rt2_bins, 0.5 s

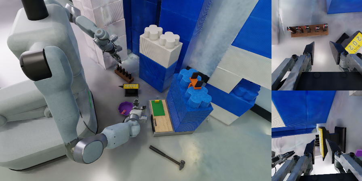R 385 -65 150, 44 87 -22, -9 -20 -98, 26. L 341 247 275, 34 14 -93, 38 -92 0, 33. Camera 160 -642 1022, 21 58 -79, 94 -35 0

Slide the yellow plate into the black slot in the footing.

0 124 160 132 149 119 152 191 128 128 128 128 128 128 171
